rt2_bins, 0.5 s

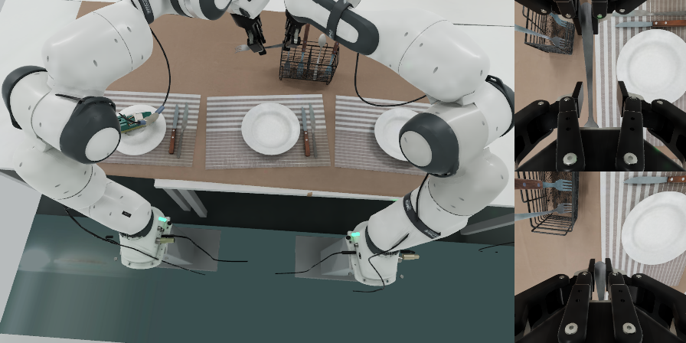R 517 -50 264, -1 18 -98, -100 -8 0, 14. L 497 26 276, 2 -35 -94, -100 -8 1, 40. Camera -184 -3 1022, 35 2 -94, 7 -100 1

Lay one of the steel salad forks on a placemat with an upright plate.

0 128 128 128 128 128 128 255 129 122 119 129 127 128 140
